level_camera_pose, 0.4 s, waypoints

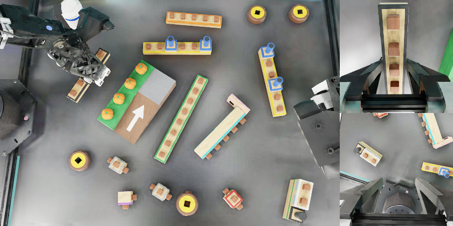R 227 489 77, -19 98 -7, -32 1 95, 50. L -248 726 293, 0 100 -1, 86 -1 -51, 31. Camera 774, -4 97 25, 100 4 0
R557622269481598493468501595050 L438681323500600499586499449031

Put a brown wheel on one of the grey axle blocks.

R557622269481598493468501595051 L467660316521598505553493416000
